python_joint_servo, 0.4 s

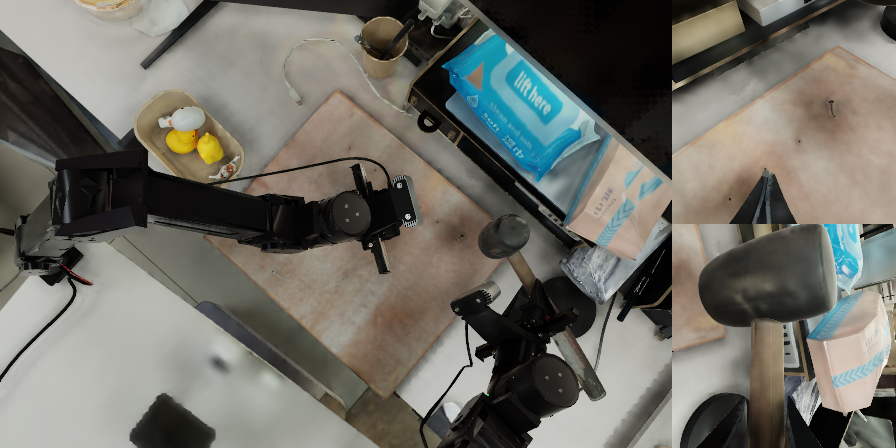R joints -7 77 41 7 -20 -80, 405 -289 145, 83 25 -50, 55 -22 81, 20. L joints -47 123 70 22 -12 -2, 407 -87 46, 70 -48 -53, -60 -80 -6, 1. Camera 180 -122 1022, 14 11 -98, 64 -77 0
right.servo_j([-0.113, 1.341, 0.709, 0.117, -0.346, -1.396])
right.gripper.move(0.020)
left.servo_j([-0.816, 2.142, 1.219, 0.389, -0.203, -0.033])
left.gripper.move(0.001)

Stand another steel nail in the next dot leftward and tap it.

right.gripper.move(0.000)
left.servo_j([-0.839, 2.205, 1.204, 0.567, -0.251, -0.074])
left.gripper.move(0.000)
